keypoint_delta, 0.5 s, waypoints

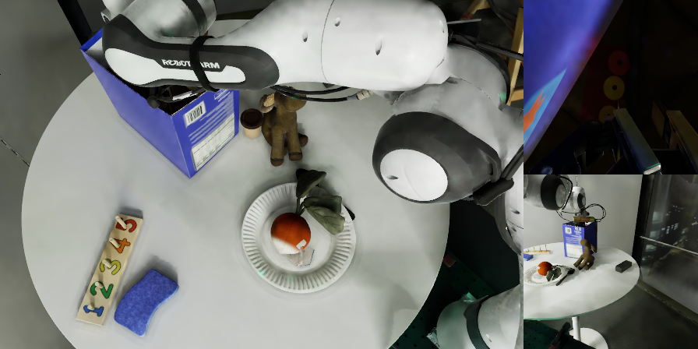R -193 694 523, 0 100 0, -5 0 -100, 31. Camera 798, 1 89 45, 100 -1 0

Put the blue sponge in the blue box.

R514352483473494516470502526
